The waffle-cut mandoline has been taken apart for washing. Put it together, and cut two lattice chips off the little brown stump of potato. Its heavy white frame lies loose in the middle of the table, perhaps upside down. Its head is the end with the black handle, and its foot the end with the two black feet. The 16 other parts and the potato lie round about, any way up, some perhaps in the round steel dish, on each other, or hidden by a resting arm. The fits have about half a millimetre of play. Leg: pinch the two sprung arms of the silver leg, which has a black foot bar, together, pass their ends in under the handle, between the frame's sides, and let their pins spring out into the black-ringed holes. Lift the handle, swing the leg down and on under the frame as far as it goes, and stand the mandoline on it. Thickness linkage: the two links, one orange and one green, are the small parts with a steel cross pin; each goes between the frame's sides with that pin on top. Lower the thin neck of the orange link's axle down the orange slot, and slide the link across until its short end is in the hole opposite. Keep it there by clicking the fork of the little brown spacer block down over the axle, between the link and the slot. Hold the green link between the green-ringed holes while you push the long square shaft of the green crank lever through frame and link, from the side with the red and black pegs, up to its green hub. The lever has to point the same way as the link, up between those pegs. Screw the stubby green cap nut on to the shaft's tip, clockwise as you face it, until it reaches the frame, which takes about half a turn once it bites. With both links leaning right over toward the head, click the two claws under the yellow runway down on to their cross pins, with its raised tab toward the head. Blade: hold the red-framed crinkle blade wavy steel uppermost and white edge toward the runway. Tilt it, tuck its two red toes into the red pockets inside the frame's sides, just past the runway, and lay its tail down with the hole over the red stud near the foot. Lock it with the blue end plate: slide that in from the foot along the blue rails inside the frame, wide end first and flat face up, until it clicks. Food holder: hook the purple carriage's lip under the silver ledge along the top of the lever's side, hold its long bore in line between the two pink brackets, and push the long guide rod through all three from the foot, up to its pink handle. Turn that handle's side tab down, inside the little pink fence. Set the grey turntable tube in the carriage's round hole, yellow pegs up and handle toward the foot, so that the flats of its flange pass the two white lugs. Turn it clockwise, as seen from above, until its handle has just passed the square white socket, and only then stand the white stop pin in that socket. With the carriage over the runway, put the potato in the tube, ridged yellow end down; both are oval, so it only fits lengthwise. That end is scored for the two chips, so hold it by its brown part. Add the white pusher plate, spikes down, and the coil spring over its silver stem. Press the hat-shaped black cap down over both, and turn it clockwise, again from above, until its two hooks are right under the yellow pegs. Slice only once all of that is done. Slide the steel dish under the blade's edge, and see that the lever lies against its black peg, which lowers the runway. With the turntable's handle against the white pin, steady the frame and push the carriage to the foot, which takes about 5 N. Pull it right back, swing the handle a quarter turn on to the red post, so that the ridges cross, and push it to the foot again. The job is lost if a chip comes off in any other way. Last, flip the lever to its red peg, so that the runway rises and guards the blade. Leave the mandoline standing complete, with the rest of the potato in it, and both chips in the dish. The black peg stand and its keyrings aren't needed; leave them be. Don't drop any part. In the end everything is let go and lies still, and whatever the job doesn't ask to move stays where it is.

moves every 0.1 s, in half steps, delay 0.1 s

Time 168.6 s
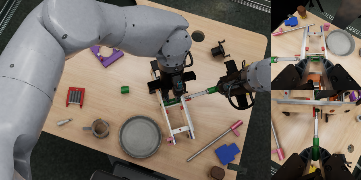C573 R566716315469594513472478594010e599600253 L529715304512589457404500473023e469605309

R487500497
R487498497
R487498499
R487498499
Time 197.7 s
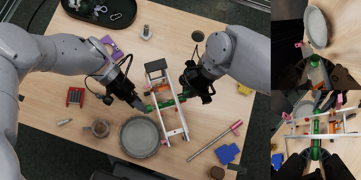C573 R539715308470593478472514595011e581606268 L511720298568549445484583554024e437622302

hold
R500498500500500502491
R497496503499498504491
R496496499
R497498497
R497500495
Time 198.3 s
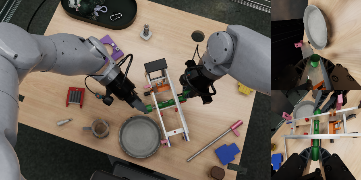C573 R539715308469592477471513595011e581606268 L511720298568549445484583554024e437622302

R497500495
R495502497
R493504497
R494504499
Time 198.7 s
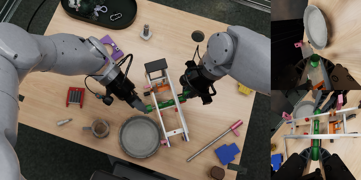C573 R539715308468592478471513595011e582606268 L511720298568549445484583554024e437622302

R492504502
R492502502
R490498502
R490496500
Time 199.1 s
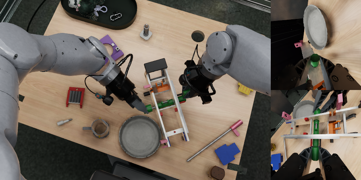C573 R539715308469592477471514595011e581606268 L511720298568549445484583554024e437622302

R491494498
R491496496
R491500496
R493500495
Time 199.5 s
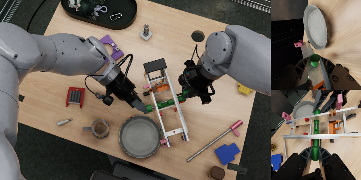C573 R539715308469592477471513595011e581606268 L511720298568549445484583554024e437622302

R493500495
R493500495
R493500495
R493500495
R493500497
R493500497
R493500497
R493500497
R493500497
R495500497
R497500497
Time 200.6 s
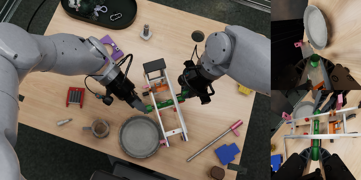C573 R538715308469592478471513595011e581606268 L511720298568549445484583554024e437622302

R497500497
R497500497
R497500497
hold
R497500497
hold
R498500498
hold
L498500498
R500500500497500505491 L495500497
L493500497
R500500502 L491500498500498502490
L491500496
R500498502 L489500496
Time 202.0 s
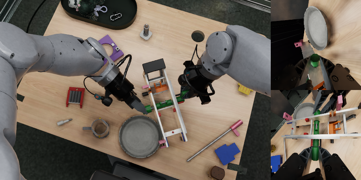C573 R537715308467591476470514594011e580607268 L511720297569549446484583554024e436622302

L493500497
R502496502 L495502497
R502496502 L497502497
R502496502 L497502497
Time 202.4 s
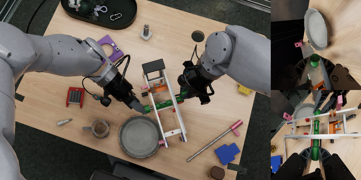C573 R537715307467591476470514594011e580607268 L510720297569549446483583554024e435621302

R503498503
R501498504
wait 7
R502500502 L504498499
R502500500500502502491 L508498500498502502490
L506498501
L505498503
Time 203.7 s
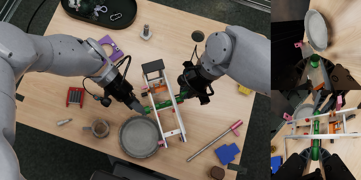C573 R537715307466591476471514595011e581607268 L510720297568550445483583554024e436621302

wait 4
R500500500 L500498502
L500496500
R498500500
R498500498 L498496500
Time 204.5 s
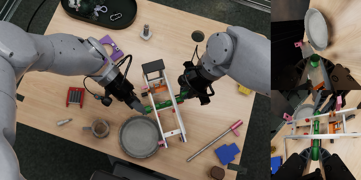C573 R537715307465591476471514595011e581607268 L510720297567550445483583554024e436621302

R498500498
R496500499 L498498498
R496498499
R496498499 L498498500
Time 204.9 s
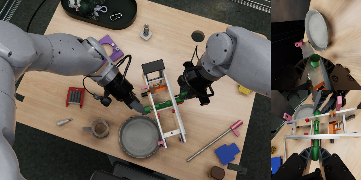C573 R537715307465591476471514595011e581607267 L510720297567550445483583554024e436621302

hold
hold
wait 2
R500500500500502502491 L502498500
R502500500499504504491 L502498500500502498490
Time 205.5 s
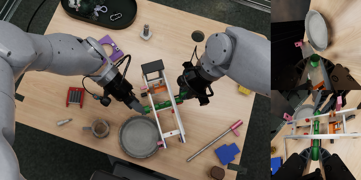C573 R536715307465591476471514595011e581607267 L509720297567550445483583554024e435621302

hold
R502500500 L502498500
R500500498 L502498498
L501496496
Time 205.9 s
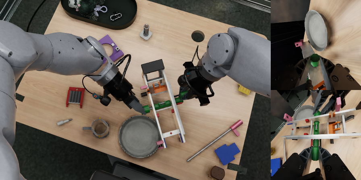C573 R536715307463590477472513595011e582607267 L509719297567549445484583554024e436621302

L501496496
L502496498
R500500500 L502496500
R498500500 L502496500
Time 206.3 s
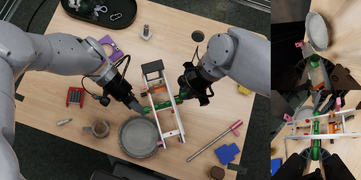C573 R536715307463590477472514595011e582607267 L509719297567549445484583554024e435621302

L502496500
R498502500 L502496500
R498502498 L502496500
L502494500
L502496500
L504496501
L504496501
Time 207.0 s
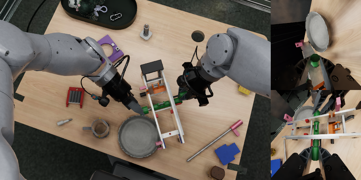C573 R535715306463590477473514595011e582607267 L508719296567549445484583554024e435620302

L504496501
L504496501
L504496501
L504496501
L504496501
L504496501
L504496501
L504496499
L502498500
L502498500
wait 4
L502502502
L502506502
L500506500
R498502498
hold
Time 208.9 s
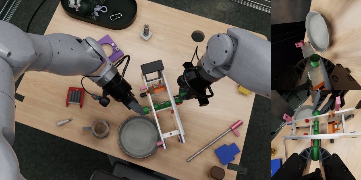C573 R536715307464590477473514595011e582607267 L508719296567549444484583554024e435621302

R496500501
R496502499
R496502499 L496502501
R494502499 L496502501
R494502499 L496502501
R494502499 L496502499
R494502499 L496502499
R494502499 L496502499
R495500497
R495500497
R496500499
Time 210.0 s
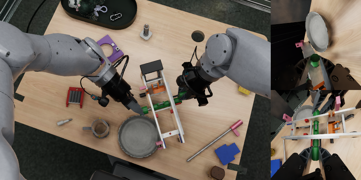C573 R535715307464590477473514595011e581607267 L508719296568549445484583553024e435621302

R496500499
R496500499
R496500499
R496500499
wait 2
R496500499500498502491 L498502500
R496500499 L498504500
R494500499
R494500499
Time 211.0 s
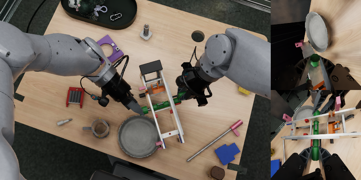C573 R535715306463590477472513595011e581607267 L508719296567549445484583554024e435621302

R493498497
R493498497
R495498497
R496498499
